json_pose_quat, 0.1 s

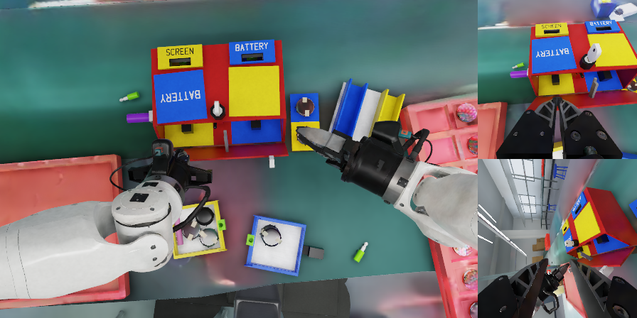R 396 -76 245, 48 84 -26, -13 -23 -96, 38. L 376 155 143, 52 -3 -86, -4 -100 1, 0. Camera 301 -1 868, 9 5 -99, 0 -100 -5
{"right": {"position": [0.396, -0.076, 0.245], "rotation": [0.586, -0.768, 0.205, -0.158], "gripper": 0.038}, "left": {"position": [0.376, 0.155, 0.143], "rotation": [0.012, 0.963, -0.015, 0.268], "gripper": 0.000}}

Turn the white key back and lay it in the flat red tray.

{"left": {"position": [0.356, 0.146, 0.133], "rotation": [0.023, 0.942, -0.036, 0.332]}}
